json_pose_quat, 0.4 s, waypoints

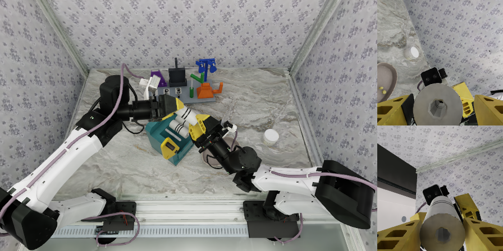R 223 -23 306, 70 63 33, -2 47 -88, 36. L 250 34 339, 23 -94 -25, -34 -31 89, 54. Camera -112 -3 855, 50 1 -86, 0 -100 -1
{"right": {"position": [0.223, -0.023, 0.306], "rotation": [0.792, -0.478, 0.330, -0.190], "gripper": 0.036}, "left": {"position": [0.250, 0.034, 0.339], "rotation": [0.581, 0.786, -0.068, 0.198], "gripper": 0.054}}

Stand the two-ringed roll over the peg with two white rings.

{"right": {"rotation": [0.790, -0.482, 0.330, -0.186], "gripper": 0.000}, "left": {"rotation": [0.586, 0.784, -0.069, 0.195], "gripper": 0.014}}
